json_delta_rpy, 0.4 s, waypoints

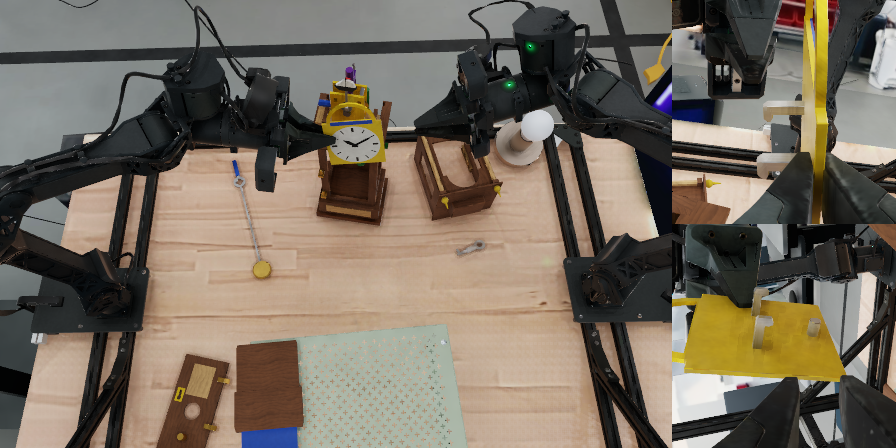R 153 -106 367, -18 96 -22, -6 -23 -97, 14. L 132 32 375, -10 -99 -12, -98 7 20, 3. Camera -287 1 1009, 41 3 -91, -1 -100 -4

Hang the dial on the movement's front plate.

{"right": {"position": {"x": 33.6, "y": 10.4, "z": -3.6}, "rotation": {"roll": -8.2, "pitch": 15.5, "yaw": 1.9}}, "left": {"position": {"x": 26.2, "y": 15.2, "z": -2.1}, "rotation": {"roll": 6.3, "pitch": -13.0, "yaw": -8.2}, "grip": 0.00}}
